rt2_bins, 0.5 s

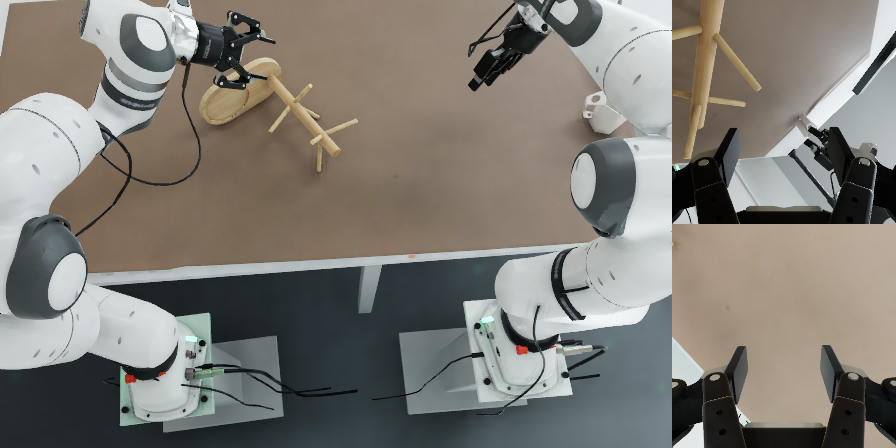R 470 -335 172, -20 44 -88, 49 -73 -48, 57. L 502 111 253, 17 -77 -61, 71 -34 62, 68. Camera -190 1 1138, 35 -1 -94, -6 -100 -2

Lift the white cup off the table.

0 124 81 130 114 121 132 92 128 119 142 104 142 128 32
